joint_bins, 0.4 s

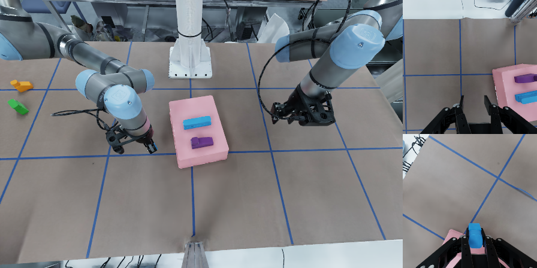R joints 48 -44 81 -94 121 111, 607 -176 138, 0 0 -100, -86 -50 0, 31. L joints -61 -125 -103 -70 -129 -39, 580 318 273, 0 -1 -100, -2 -100 1, 54. Camera 861 -12 789, -42 6 -91, 5 100 5

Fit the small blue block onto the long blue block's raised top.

129 132 135 117 128 127 0 128 128 128 128 128 128 158
